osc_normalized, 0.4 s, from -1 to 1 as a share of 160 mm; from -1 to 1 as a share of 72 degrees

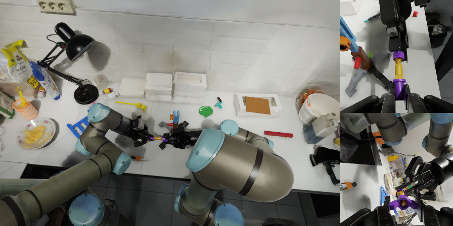R 337 -10 188, -4 100 -8, 23 9 97, 42. L 334 69 186, 10 -58 -81, -99 -2 -11, 15. Camera -96 -38 1053, 56 2 -83, 6 -100 2

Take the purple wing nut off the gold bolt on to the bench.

[-0.005, -0.003, -0.002, 0.018, -0.662, 0.053, 0.96, -0.001, -0.002, 0.002, 0.000, 0.000, 0.000, 1.00]
